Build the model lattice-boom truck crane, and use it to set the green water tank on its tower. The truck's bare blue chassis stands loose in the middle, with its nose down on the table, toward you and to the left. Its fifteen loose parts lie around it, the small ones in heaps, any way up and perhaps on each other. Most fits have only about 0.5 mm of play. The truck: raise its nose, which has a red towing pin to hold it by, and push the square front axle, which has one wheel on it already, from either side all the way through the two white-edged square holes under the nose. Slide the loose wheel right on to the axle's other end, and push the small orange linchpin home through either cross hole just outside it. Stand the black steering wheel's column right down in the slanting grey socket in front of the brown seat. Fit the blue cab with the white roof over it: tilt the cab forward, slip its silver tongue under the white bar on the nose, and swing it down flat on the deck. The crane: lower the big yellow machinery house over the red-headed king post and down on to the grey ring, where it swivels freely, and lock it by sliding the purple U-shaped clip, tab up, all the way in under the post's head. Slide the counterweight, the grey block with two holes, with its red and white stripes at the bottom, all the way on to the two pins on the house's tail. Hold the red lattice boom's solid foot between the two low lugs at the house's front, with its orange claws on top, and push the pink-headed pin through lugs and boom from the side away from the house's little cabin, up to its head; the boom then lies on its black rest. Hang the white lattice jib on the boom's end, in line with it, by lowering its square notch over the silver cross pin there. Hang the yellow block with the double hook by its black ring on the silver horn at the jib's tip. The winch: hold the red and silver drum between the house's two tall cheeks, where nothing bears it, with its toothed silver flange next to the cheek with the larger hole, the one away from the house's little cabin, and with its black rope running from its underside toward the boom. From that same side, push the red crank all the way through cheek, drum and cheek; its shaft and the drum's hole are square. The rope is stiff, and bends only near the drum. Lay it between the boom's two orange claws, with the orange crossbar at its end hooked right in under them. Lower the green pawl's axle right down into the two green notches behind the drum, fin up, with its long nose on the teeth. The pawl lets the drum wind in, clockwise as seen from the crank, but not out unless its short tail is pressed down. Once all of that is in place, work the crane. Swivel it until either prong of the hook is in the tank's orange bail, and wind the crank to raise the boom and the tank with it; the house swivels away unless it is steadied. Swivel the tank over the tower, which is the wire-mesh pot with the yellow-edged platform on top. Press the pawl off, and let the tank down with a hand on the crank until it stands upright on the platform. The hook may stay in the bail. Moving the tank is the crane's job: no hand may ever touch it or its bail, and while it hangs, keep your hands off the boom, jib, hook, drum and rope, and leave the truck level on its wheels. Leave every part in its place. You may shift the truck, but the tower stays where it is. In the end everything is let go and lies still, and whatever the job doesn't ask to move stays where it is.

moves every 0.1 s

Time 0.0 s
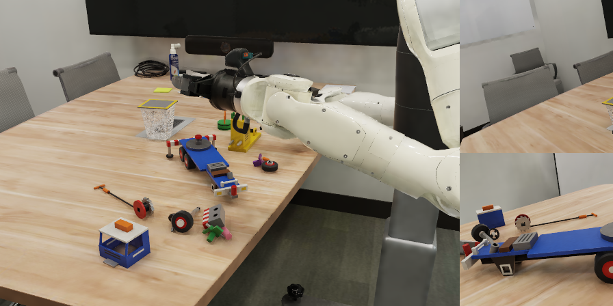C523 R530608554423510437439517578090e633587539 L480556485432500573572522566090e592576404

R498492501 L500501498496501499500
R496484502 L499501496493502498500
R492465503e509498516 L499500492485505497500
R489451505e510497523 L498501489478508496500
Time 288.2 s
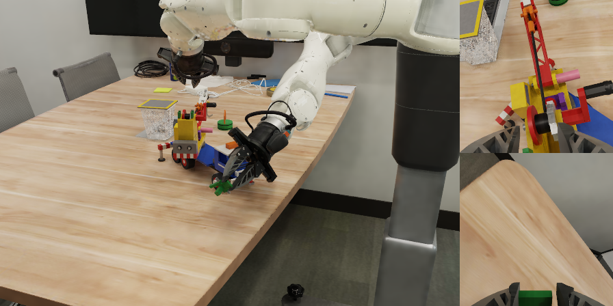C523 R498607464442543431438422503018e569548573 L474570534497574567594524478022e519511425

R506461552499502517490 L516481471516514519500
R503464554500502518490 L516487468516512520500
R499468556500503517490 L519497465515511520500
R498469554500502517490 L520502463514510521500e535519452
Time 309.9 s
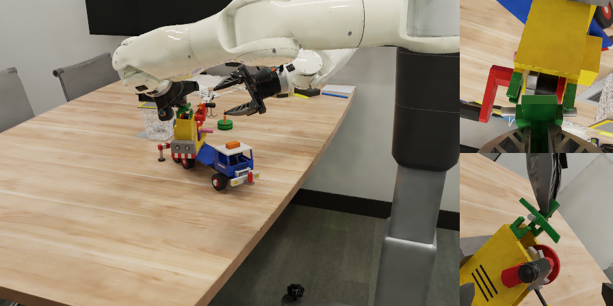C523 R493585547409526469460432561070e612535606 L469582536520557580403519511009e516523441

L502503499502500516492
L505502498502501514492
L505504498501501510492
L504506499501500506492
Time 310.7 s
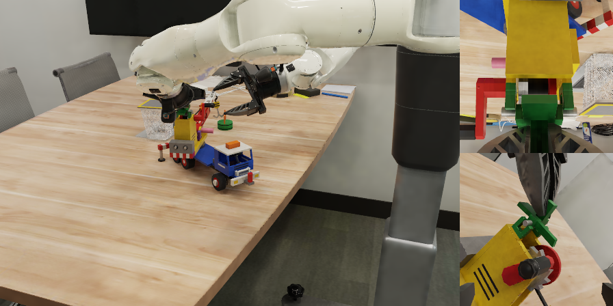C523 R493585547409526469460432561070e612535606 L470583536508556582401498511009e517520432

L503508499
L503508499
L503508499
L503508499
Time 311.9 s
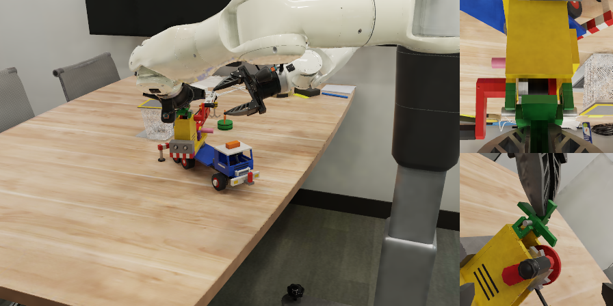C523 R493585547409526469460432561070e612535606 L470583536508556582401498511009e517520432

L503508499
L503506499
L502504500
L501502500500500500492
L500500500
L500495500
L500491500
L500486500
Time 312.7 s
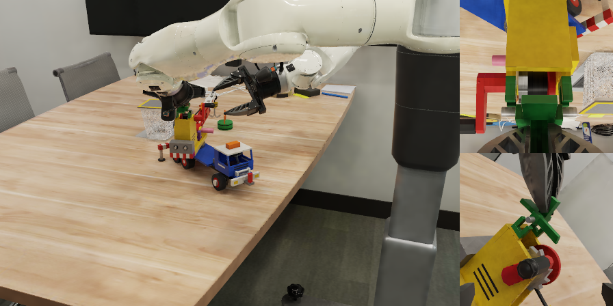C523 R493585547409526469460432561070e612535606 L470581536508557582401498511009e517519431

L500485500
L500490501
L501496501
hold
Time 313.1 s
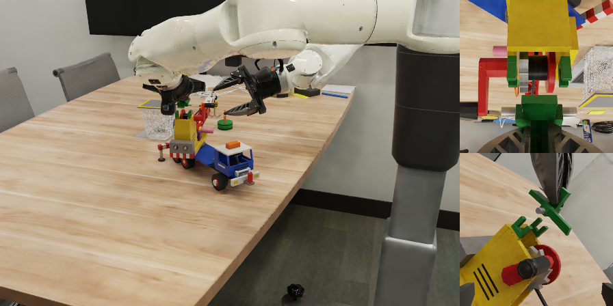C523 R493585547409526469460432561070e612535606 L470578536508557582401498511009e517518431

hold
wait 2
L499499500499501496492
L499499500498502491492
L497501500498502490492
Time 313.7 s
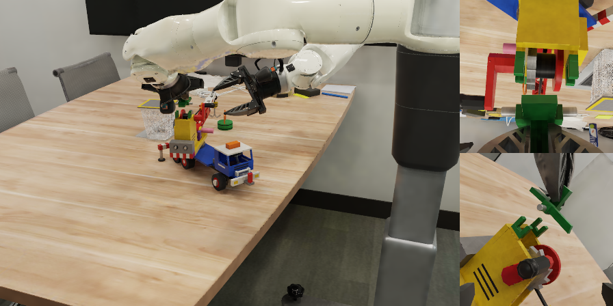C523 R493585547409526469460432561070e612535606 L470578536515557581401507513009e517519435

L497502500498501490492
L497502500498501490492
L498501500498502490492
L497504500499501494492
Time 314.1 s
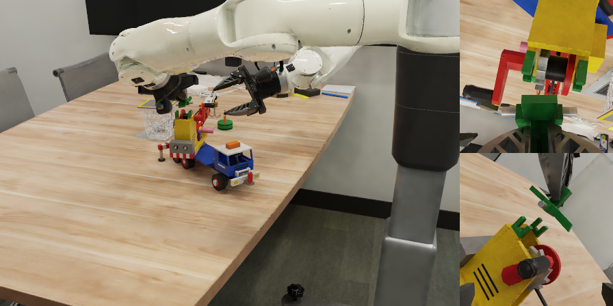C523 R493585547409526469460432561070e612535606 L470578536525556579403520516009e516521443

L497508500
L500508500
L501504500
hold
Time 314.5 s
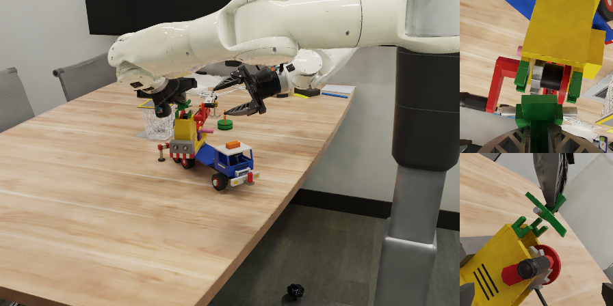C523 R493585547409526469460432561070e612535606 L470580536525556579404522515009e516523445

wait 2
L501505500
L501509500
L499507500
L497503500
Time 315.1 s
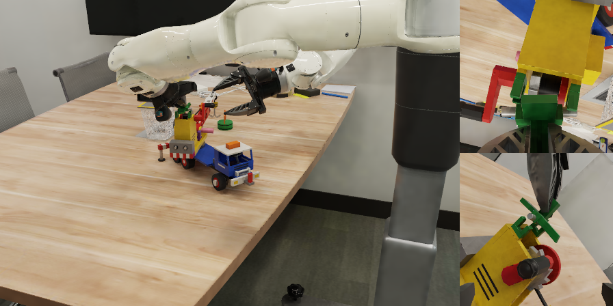C523 R493585547409526469460432561070e612535606 L470582536525556579404522515010e516524446

L498502500501500508492
L501503500502500515492
L505503498502501514491
L505504498502501510491
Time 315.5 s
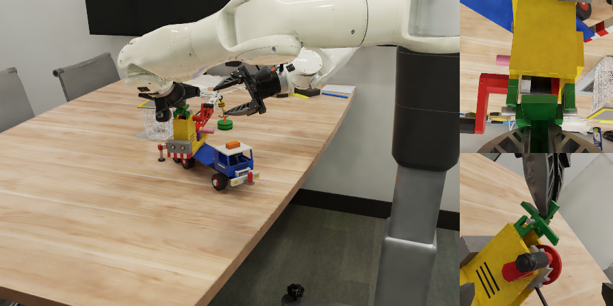C523 R493585547409526469460432561070e612535606 L469583536515557581401504515010e516521438

L505506499501501506491
L505507499499500504491
L504507499
L504508499
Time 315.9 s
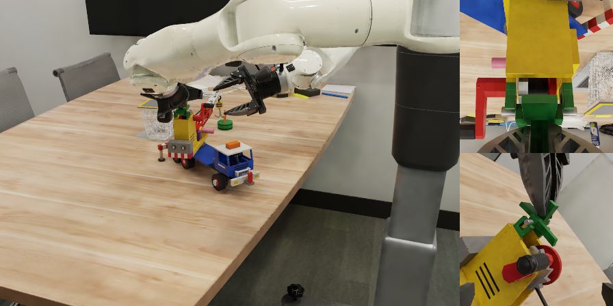C523 R493585547409526469460432561070e612535606 L469583536511557582401498515010e517520435

L503508499
L503508499
L503508499
L503508499
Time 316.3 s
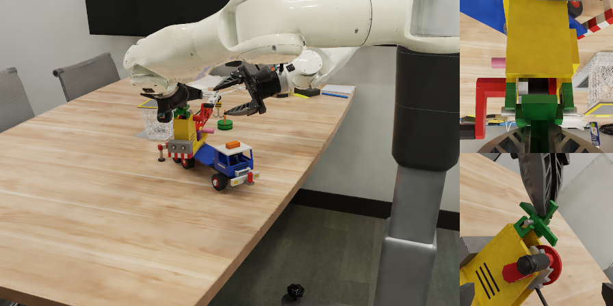C523 R493585547409526469460432561070e612535606 L469583536511557582401498515010e517520435

L503508499
L503508499
L504508499
L504508499
L503508499
L503508499
L503508499
L503508499
L504508499
L503506499499502499492
L502504499499503499492
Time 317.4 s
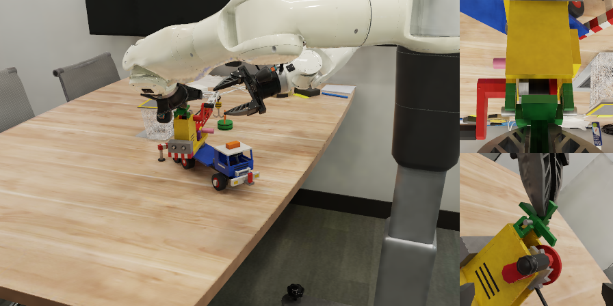C523 R493585547409526469460432561070e612535606 L469583536513557581401499516010e517521436

L501501500499503499492
L499498500499503500492
L499498500500503501492
L499500500500503501492
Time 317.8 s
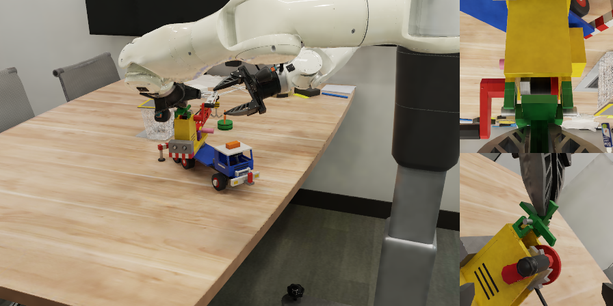C523 R493585547409526469460432561070e612535606 L470583536517557580402499521010e516521438

L499503500500500500492
L499504500
L501504499
L501502500
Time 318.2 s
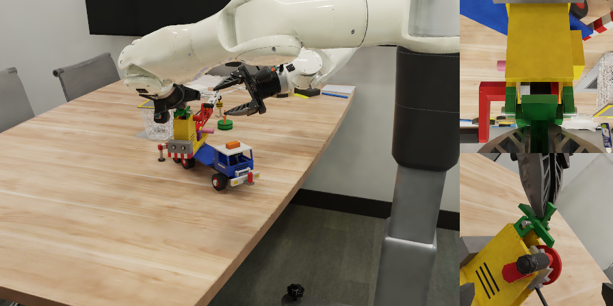C523 R493585547409526469460432561070e612535606 L469584536516557581402499520009e516522439

hold
hold
hold
hold
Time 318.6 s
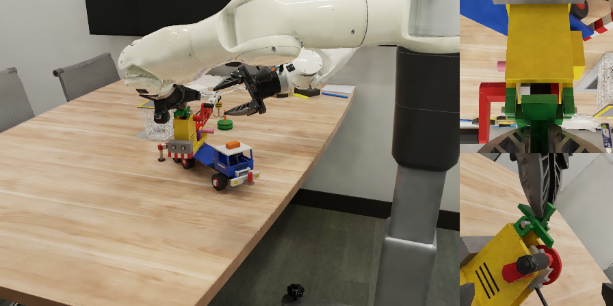C523 R493585547409526469460432561070e612535606 L469584536516557581402499520009e516522439

hold
hold
L500503500
L500505500499499500492
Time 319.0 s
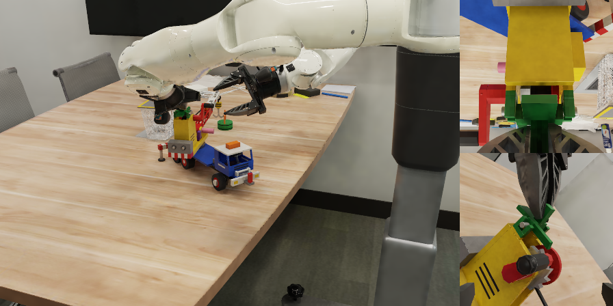C523 R493585547409526469460432561070e612535606 L469584536516557580402499520010e516522438

L501504500499498500492
L502501499500497500491
L503501499500496500491
L504501499500496500491
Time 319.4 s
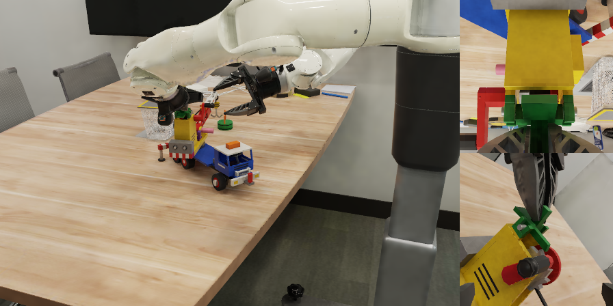C523 R493585547409526469460432561070e612535606 L470585536513557581401499516010e517521436

L503501499
hold
hold
hold
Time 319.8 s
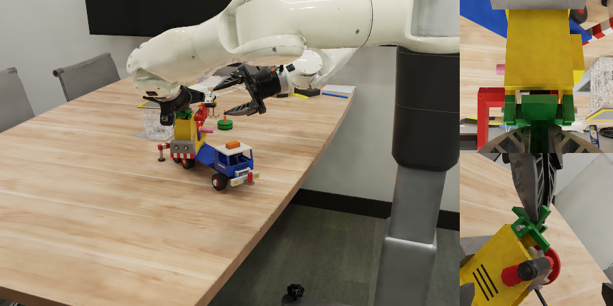C523 R493585547409526469460432561070e612535606 L470585536511557581401499514010e517521434

hold
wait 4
R500500500497501498460 L500501500500500500514
R499499500495503496460 L500500500500500500508
R499497499489508492474 L500500500500500500505
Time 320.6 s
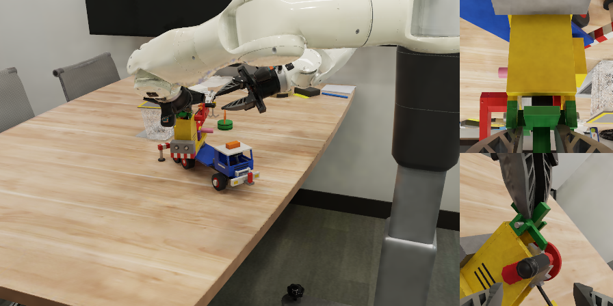C523 R493585548409529472459438567034e612535606 L471586535511558581401500514018e517521433

R500495497484511489493 L499498501
R500493494482512487500 L497489489
R499494495481513486500 L495481478
R499492495480514487500 L494484480499493493500
